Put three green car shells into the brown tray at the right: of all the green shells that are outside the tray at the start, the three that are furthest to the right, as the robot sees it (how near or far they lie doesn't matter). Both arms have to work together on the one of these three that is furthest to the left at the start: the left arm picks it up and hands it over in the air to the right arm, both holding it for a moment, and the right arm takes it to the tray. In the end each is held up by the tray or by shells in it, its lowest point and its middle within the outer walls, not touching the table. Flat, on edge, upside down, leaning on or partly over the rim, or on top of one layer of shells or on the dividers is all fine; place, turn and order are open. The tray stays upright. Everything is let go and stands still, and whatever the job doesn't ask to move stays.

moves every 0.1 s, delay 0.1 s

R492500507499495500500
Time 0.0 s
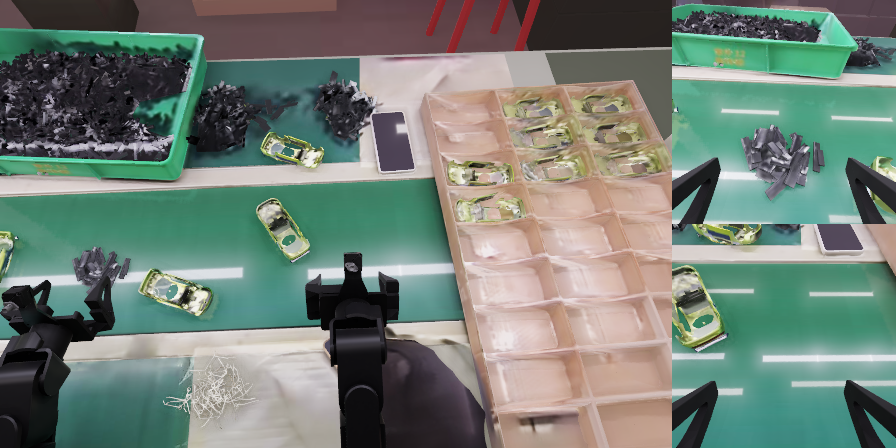C565 R503676308497563578600500504099e520672199 L387674306496535594600497506100e383673185

R483498514499491500500
R477496523499487499500
R473494527499485498500
R482497522499489498500
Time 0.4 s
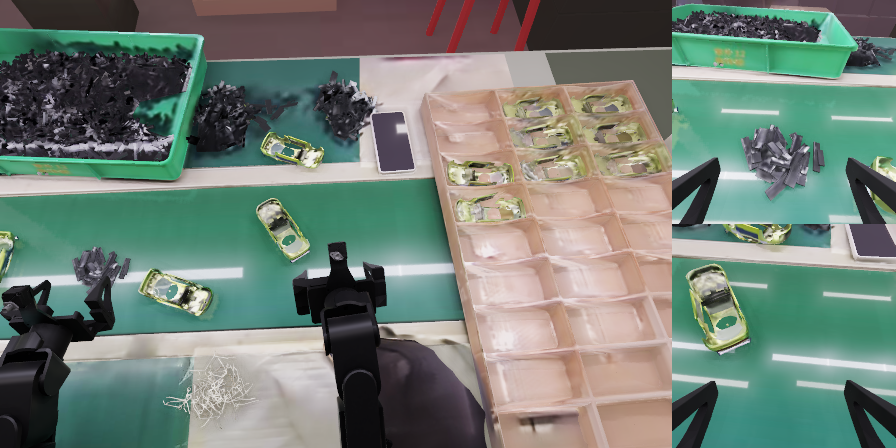C565 R496676313486565575598500518099e520672204 L387674306496535594600497506100e383673185

R481498521498488499494
R477500522497485499494
R481497522499489498500
R484497520499491498500
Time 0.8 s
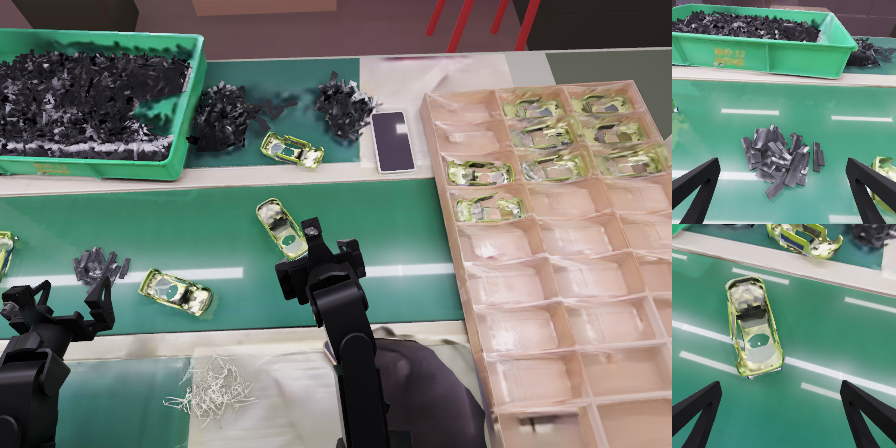C565 R485674321473567570593500536093e522669217 L387674306496535594600497506100e383673185

R482501516498489499500
R484499518499490499500
R490498516499493498500
R491499512499494499500
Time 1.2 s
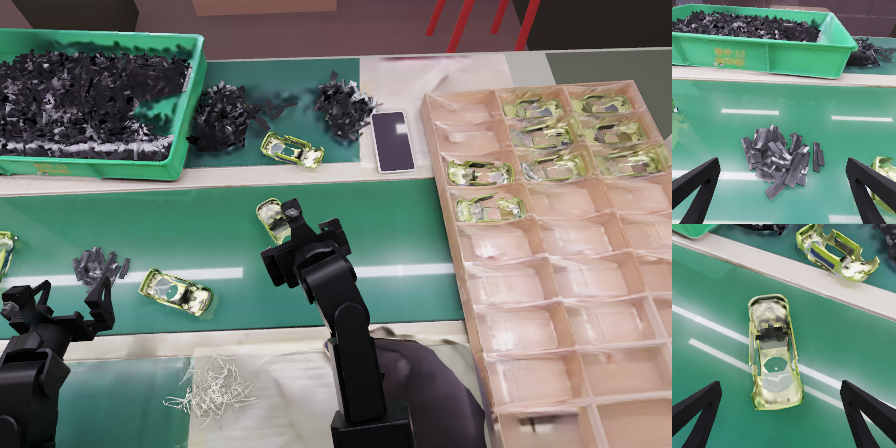C565 R478675327465569564588500548093e523666226 L387674306496535594600497506100e383673185

R492499510500494499500
R495499508500495499500
R496499507500496499500
R497498507500497499500
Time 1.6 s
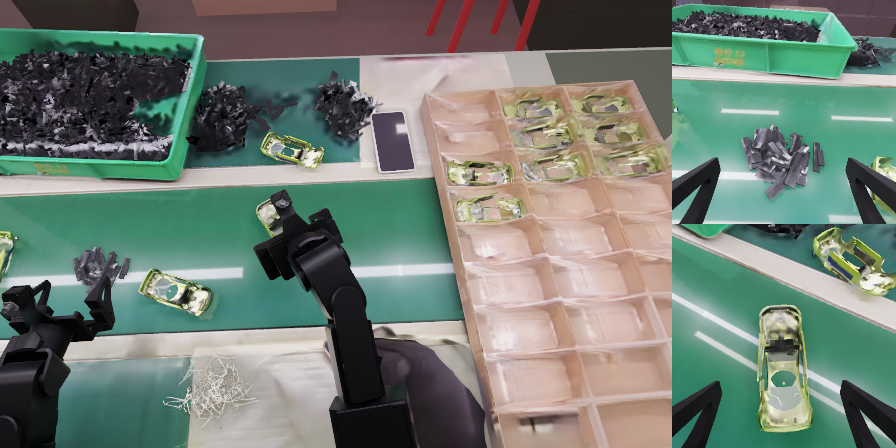C565 R475675329461570561584500554093e523665230 L387674306496535594600497506100e383673185

R497497506
R497497506500497500500
R495498506500496500500
R498498506
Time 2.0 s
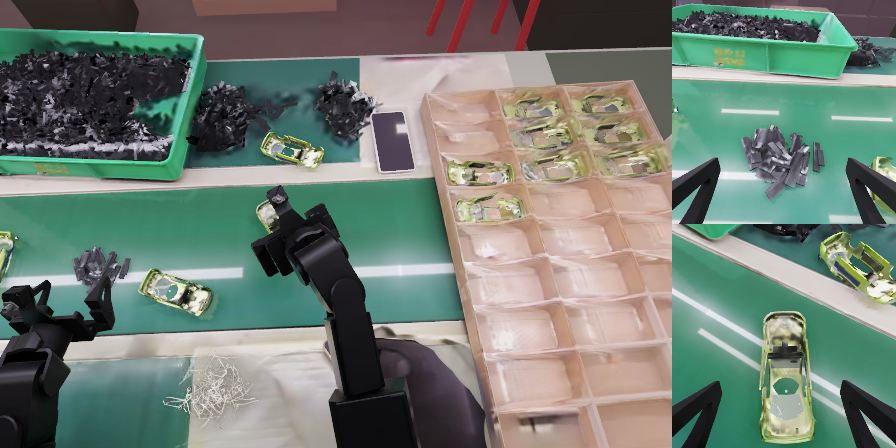C565 R473675330459570558582501557093e523664233 L387674306496535594600497506100e383673185

R500498504
R500498502
R500497501
R501497501
R500497502
R500497502
R501497502
R501497501
R501497502
R501497502
R501497502
R501497502
R498511506
R496526510501498499500
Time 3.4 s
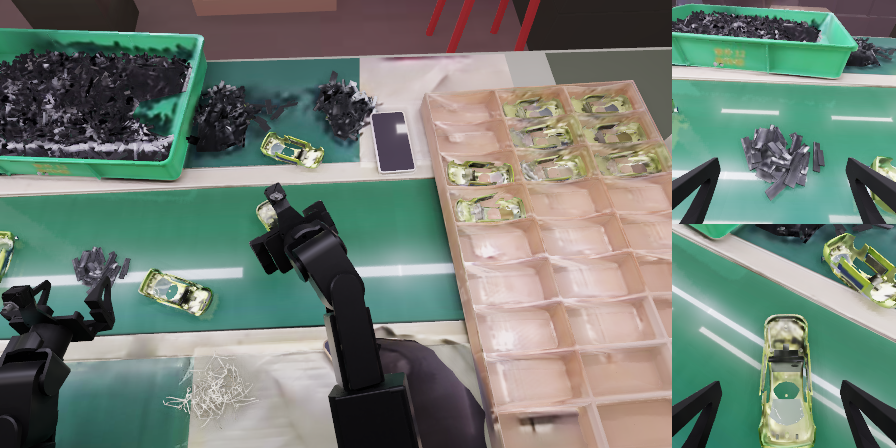C565 R472675332458568559582501557093e523663234 L387674306496535594600497506100e383673185

R497528506
R498525503497500499493
R497519506500500500493
R495516505499500500492
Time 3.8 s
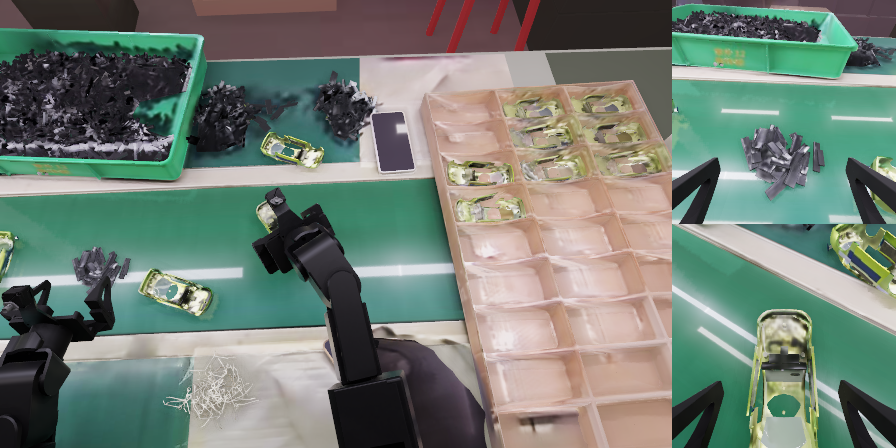C565 R472685335458569559581500558086e523662235 L387674306496535594600497506100e383673185

R496511502
R496503502500499500460
R495499501501499500460
R496499501500500500460
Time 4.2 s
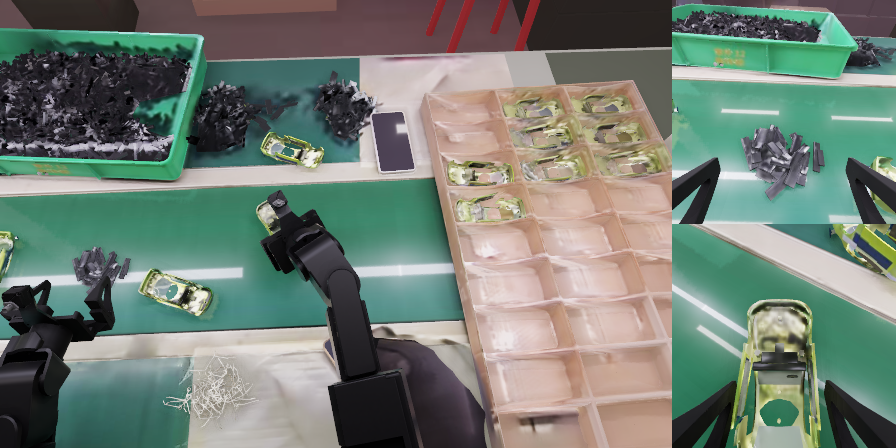C565 R472688335458570558581501558060e523662236 L387674306496535594600497506100e383673185

R496499500500500500460
R496498501501500500460
R496498501501500500460
R496489500
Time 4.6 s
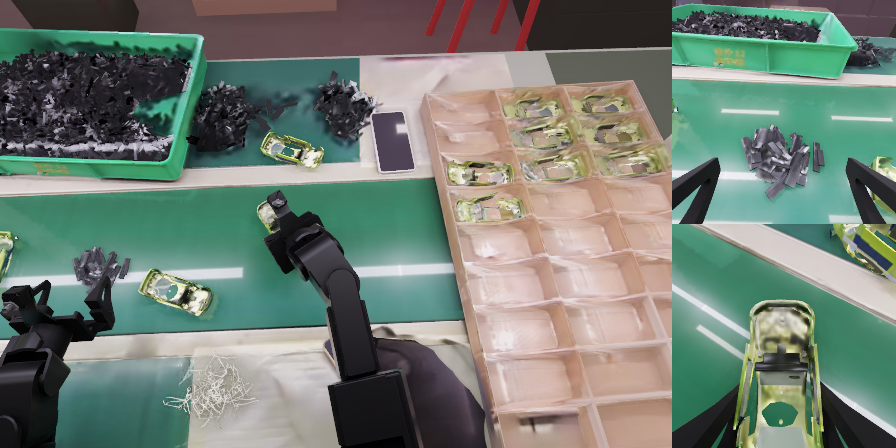C565 R472688335458570558581500558052e523662236 L387674306496535594600497506100e383673185

R496480500
R499462501
R503446502503502502490
R517440505505504502490
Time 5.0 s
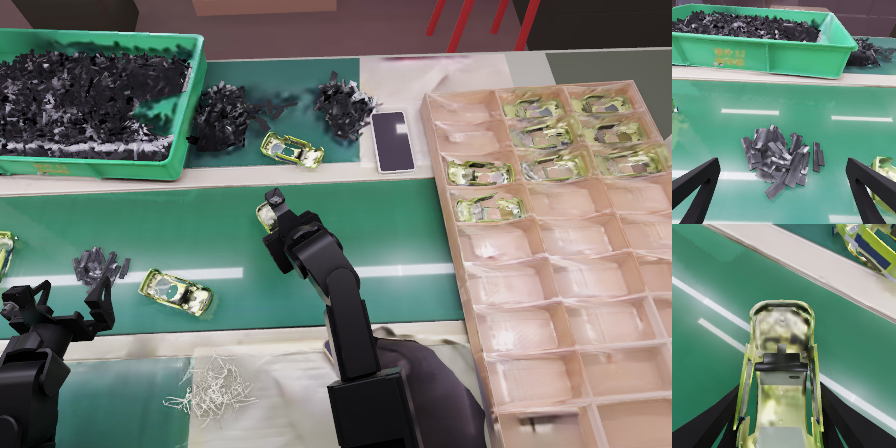C565 R473680333461573555582501557052e523662236 L387674306496535594600497506100e383673185

R526444502505503502490
R526464500504503500490
R522479502504503500490
R509488500
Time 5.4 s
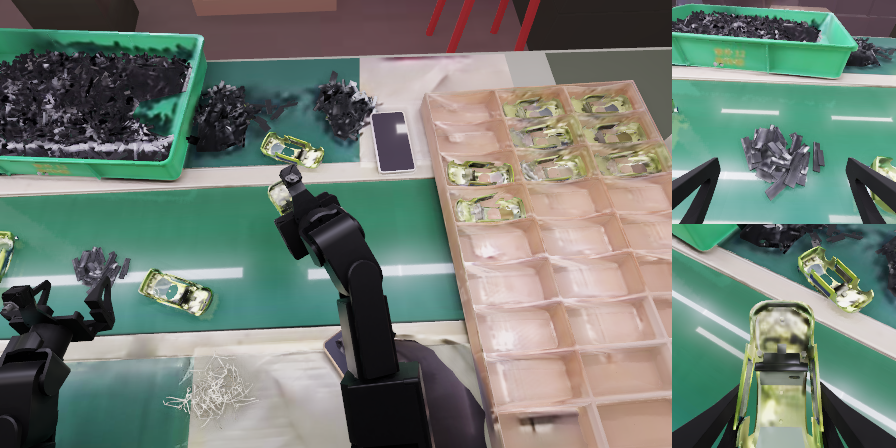C565 R481667334461571559584501555052e526660237 L387674306496535594600497506100e383673185

R507490500
R509490500
R509491500
R507491500
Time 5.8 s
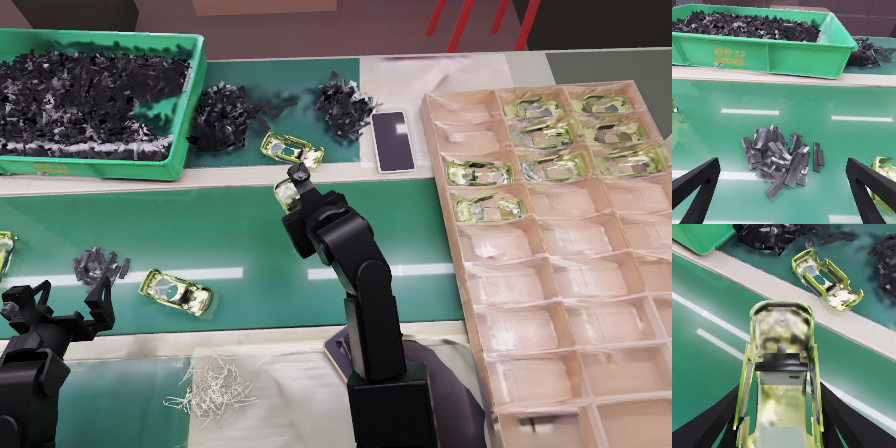C565 R484665334461571559584501554052e528660237 L387674306496535594600497506100e383673185

R507491500
R506492501
R505493501
R501493501
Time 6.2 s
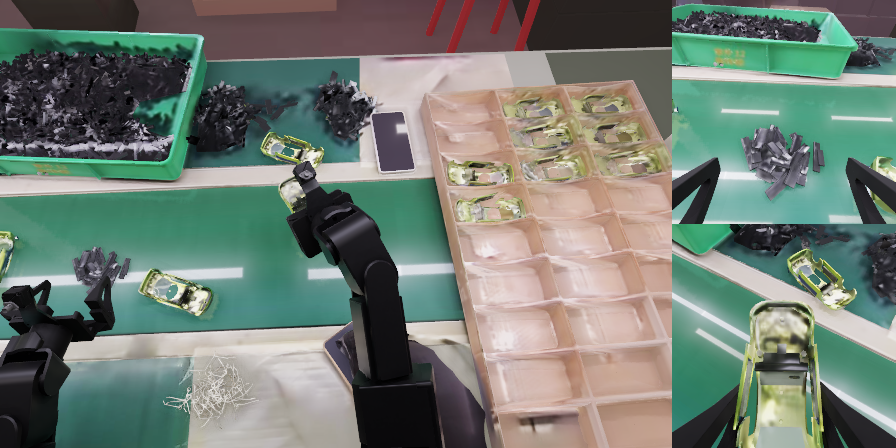C565 R485664333461571559584501554052e529660236 L387674306496535594600497506100e383673185

R501493501
R501493501
R501493501
R501494501
R501495501
R501497501
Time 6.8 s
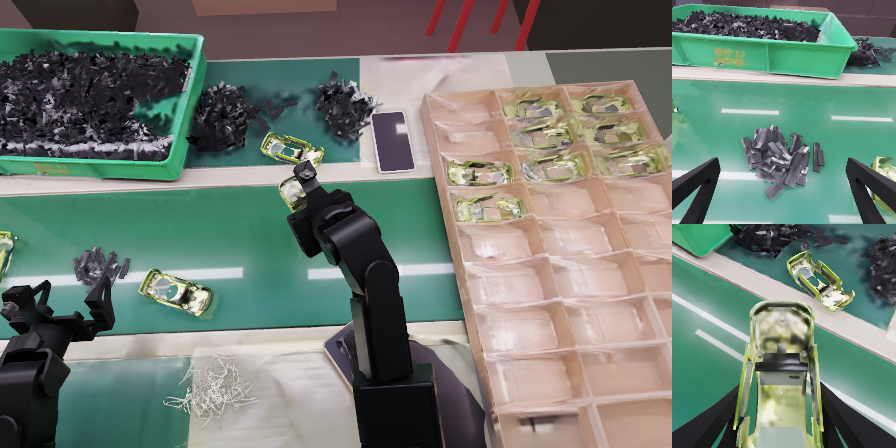C565 R485663333461570560584501554052e529660236 L387674306496535594600497506100e383673185

R501497501
R501497501
R501497501
R501497501
R501498501
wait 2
